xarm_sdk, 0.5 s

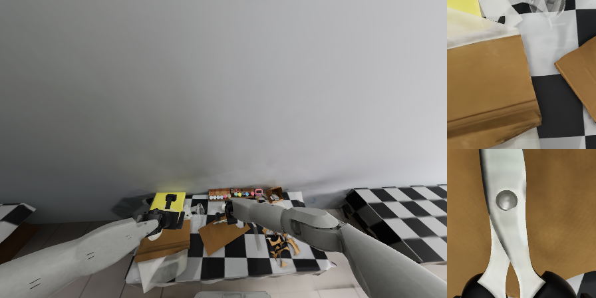R 519 8 67, 3 1 -100, 99 16 3, 58. L 410 305 363, 42 -2 -91, -7 -100 -1, 89. Base. Camera 156 60 1021, 77 0 -64, 0 -100 0
right.set_servo_cartesian([519.4, 8.1, 67.4, 178.1, -0.2, 99.5])
right.set_gripper_position(548)
left.set_servo_cartesian([409.8, 304.6, 363.1, -179.2, -25.1, -4.6])
left.set_gripper_position(843)
base.move(0.0, 0.0, 0.0)

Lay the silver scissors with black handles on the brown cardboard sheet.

right.set_servo_cartesian([522.8, -2.1, 42.1, 178.4, 0.6, 99.0])
right.set_gripper_position(161)
left.set_servo_cartesian([409.9, 304.6, 363.0, -179.2, -25.1, -4.6])
left.set_gripper_position(850)
